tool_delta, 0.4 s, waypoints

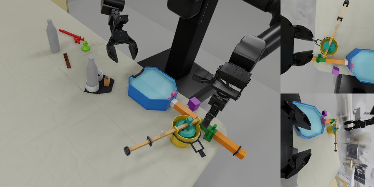R 13 660 838, 35 55 -76, -91 -1 -42, 82. L 364 647 495, 3 100 -2, 64 0 77, 43. Camera 865, 9 72 69, 99 -13 0

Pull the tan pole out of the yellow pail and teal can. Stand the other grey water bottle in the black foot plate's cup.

R437561381464502523500 L538438467512519470499
